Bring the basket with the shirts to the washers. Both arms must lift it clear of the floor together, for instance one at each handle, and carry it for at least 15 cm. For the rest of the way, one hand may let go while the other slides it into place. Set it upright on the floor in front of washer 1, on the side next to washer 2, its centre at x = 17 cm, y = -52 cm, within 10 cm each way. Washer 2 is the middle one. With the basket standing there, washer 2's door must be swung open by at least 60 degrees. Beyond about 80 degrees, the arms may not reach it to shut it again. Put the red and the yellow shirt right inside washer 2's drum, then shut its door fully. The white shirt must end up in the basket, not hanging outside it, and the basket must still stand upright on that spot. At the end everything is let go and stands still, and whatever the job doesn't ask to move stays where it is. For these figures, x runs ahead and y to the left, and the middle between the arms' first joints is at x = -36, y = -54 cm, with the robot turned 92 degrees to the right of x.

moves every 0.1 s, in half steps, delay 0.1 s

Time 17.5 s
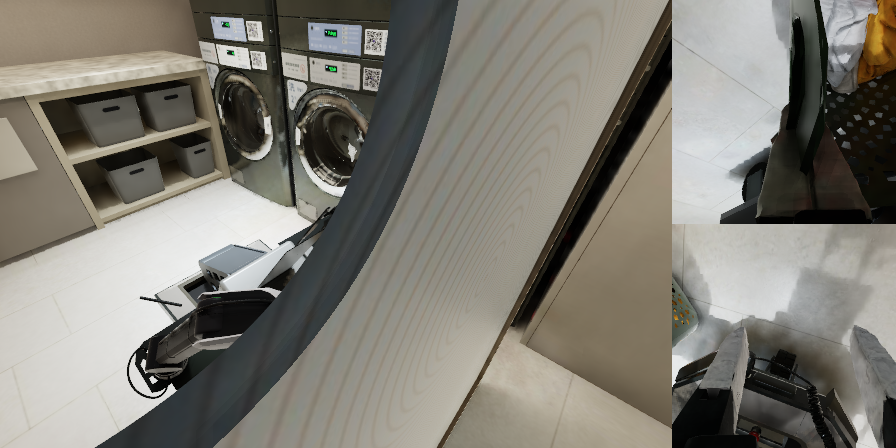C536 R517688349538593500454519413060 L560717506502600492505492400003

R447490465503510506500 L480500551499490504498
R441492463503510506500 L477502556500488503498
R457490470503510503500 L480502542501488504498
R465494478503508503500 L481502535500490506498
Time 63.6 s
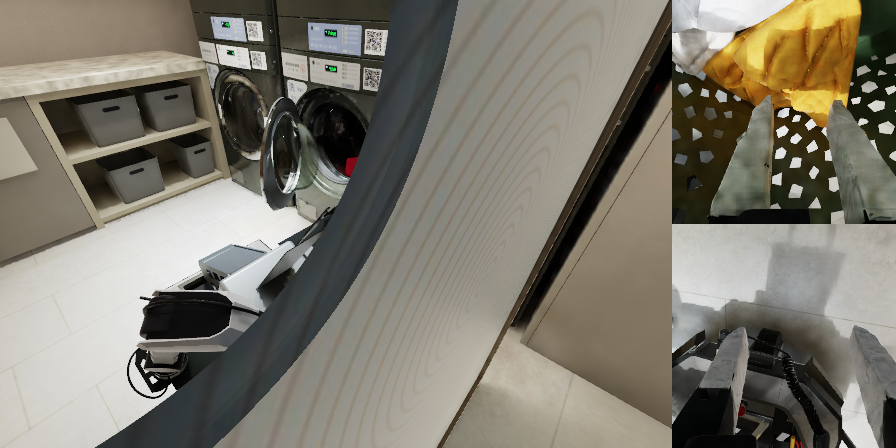C536 R500686339532595500443519420060 L553752482493600504596508472033

L492554497
L496532499
L496526501
L499526501
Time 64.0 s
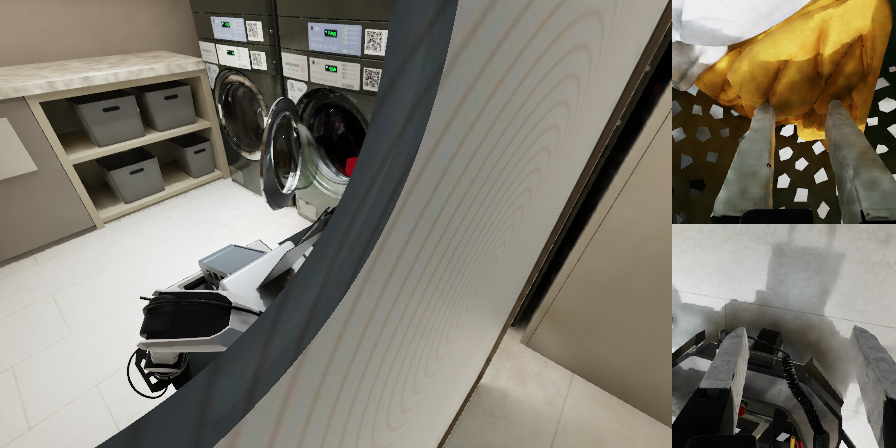C536 R500686339532595500443519420060 L552761481491600503595509471032

L499526501
L499522501
L497518503
L497516503
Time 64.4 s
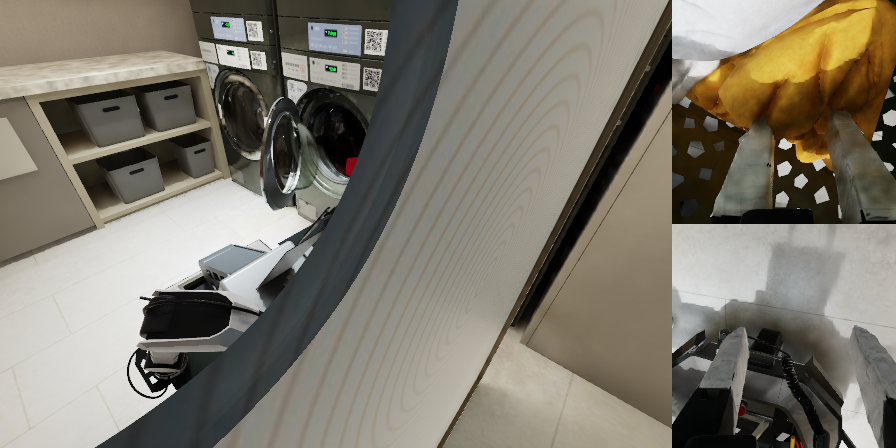C536 R500686339532595500443519420060 L552765481492600503595509471032

L499516501
L499516501
L499514501
L499508501
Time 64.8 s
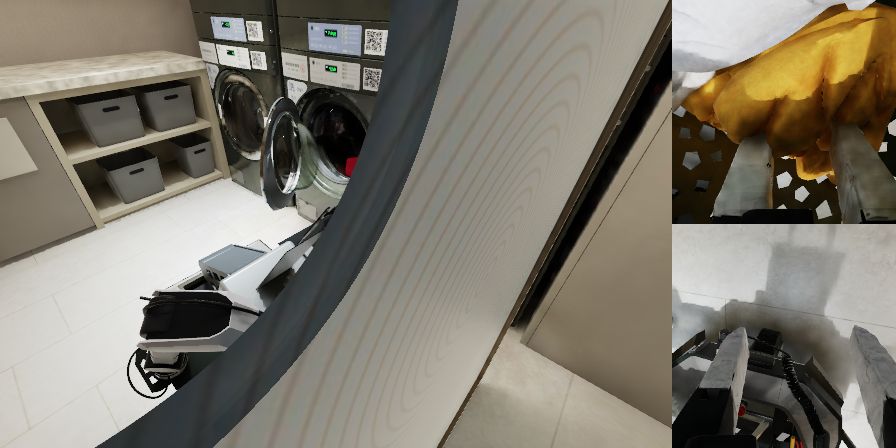C536 R500686339532595500443519420060 L551768482492600503595509471032

hold
hold
hold
L500500500500498500468
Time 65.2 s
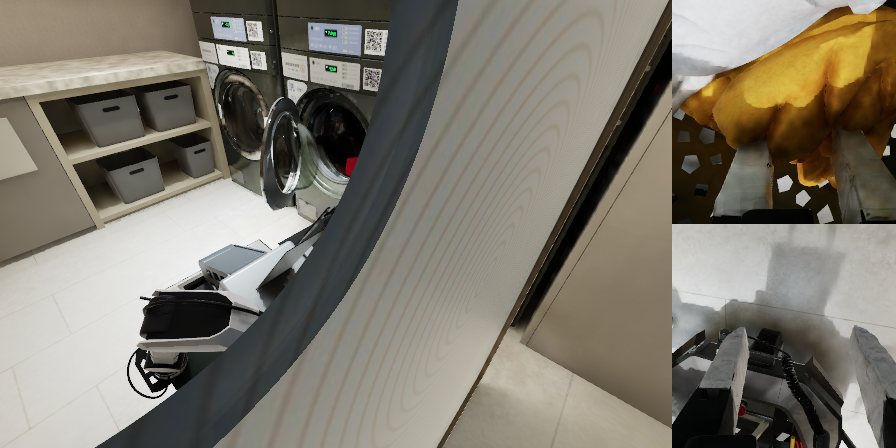C536 R500686339532595500443519420060 L551769482492600503595509471032

L500500500499498501468
L500500500499500501482
L500500500500500500491
L500500500500500500492
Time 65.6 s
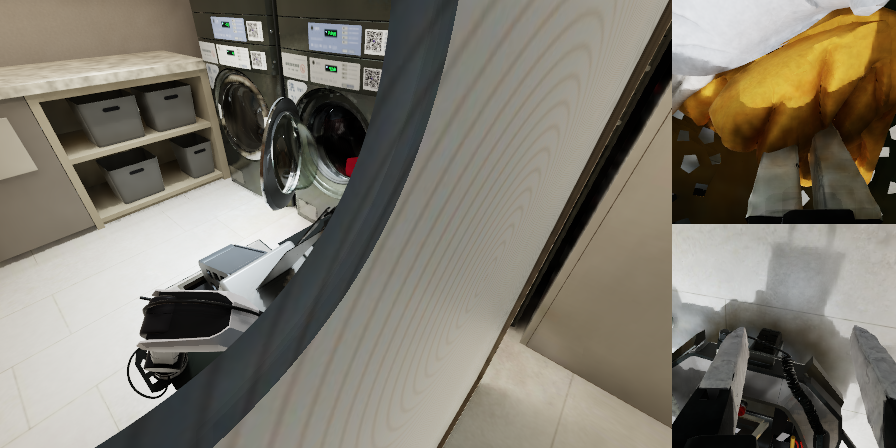C536 R500686339532595500443519420060 L551769482491600503595509472010

L499500501500500500492
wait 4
L500492500
L500486500
L503462500
L503442500
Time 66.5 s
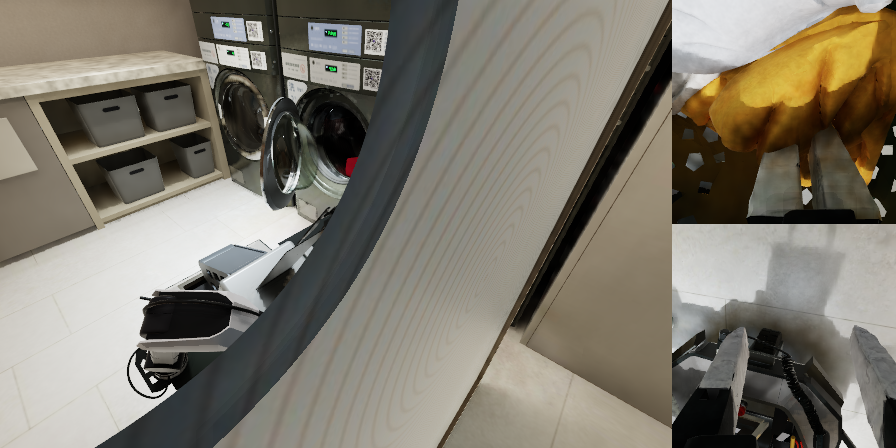C536 R500686339532595500443519420060 L550767482490600503595510471009

L510416502
L511402503
L520398512501494499492
L527402519504490499492
